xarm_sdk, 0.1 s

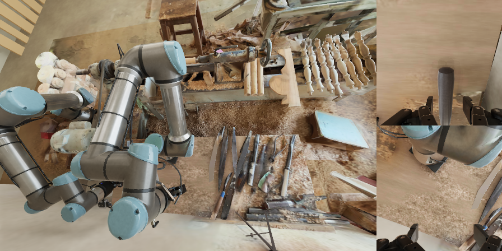R -151 -580 296, 0 0 -100, 64 -77 0, 87. L -263 -196 74, 35 14 -93, -39 92 -1, 50. Camera 8 -715 900, 20 27 -94, 36 -92 -18
right.set_servo_cartesian([-151.0, -579.6, 296.0, 179.9, 0.0, 39.9])
right.set_gripper_position(843)
left.set_servo_cartesian([-262.8, -196.4, 73.7, -179.7, 22.1, -157.1])
left.set_gripper_position(488)

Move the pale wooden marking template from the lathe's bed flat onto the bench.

right.set_servo_cartesian([-161.2, -667.6, 341.7, 179.7, 0.6, 60.6])
right.set_gripper_position(847)
left.set_servo_cartesian([-262.8, -196.4, 73.4, -179.7, 22.1, -157.1])
left.set_gripper_position(484)
